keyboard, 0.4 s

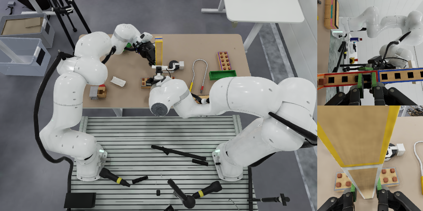R -4 884 570, -1 57 82, 100 0 2, 32. L -9 875 636, 56 1 -83, 2 -100 0, 14. Camera 1043, -1 91 41, 100 1 0

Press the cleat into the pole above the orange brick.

R> x32 L> w9 x14
